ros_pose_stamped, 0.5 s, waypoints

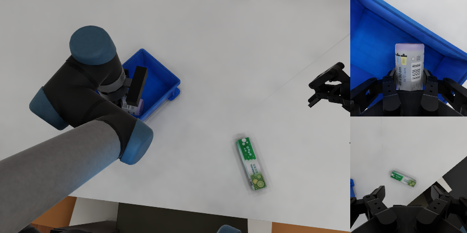R 325 -256 314, -2 0 -100, -69 -72 1, 85. L 417 186 58, 1 0 -100, -99 13 -1, 45. Camera 149 3 758, 33 4 -94, 11 -99 0
right_pose: {position: {x: 0.3248, y: -0.2557, z: 0.3142}, orientation: {x: 0.928, y: -0.372, z: -0.008, w: 0.003}}
right_gripper: {position: 0.0849}
left_pose: {position: {x: 0.4174, y: 0.1858, z: 0.0581}, orientation: {x: -0.661, y: 0.751, z: -0.003, w: 0.003}}
left_gripper: {position: 0.0446}

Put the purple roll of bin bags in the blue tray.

left_pose: {position: {x: 0.4160, y: 0.1871, z: 0.0336}, orientation: {x: -0.664, y: 0.748, z: -0.001, w: 0.002}}
left_gripper: {position: 0.0556}
